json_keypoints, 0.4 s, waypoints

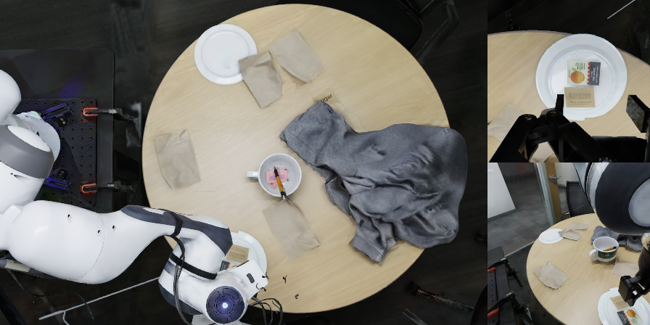R 510 -365 155, -1 0 -100, -95 30 1, 72. Camera 552 -211 1381, 0 12 -99, 100 -4 0
{"arm": {"points": [511.0, -365.1, 275.2, 554.0, -378.9, 154.9, 466.3, -351.6, 155.5]}}

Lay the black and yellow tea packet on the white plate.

{"done": true}
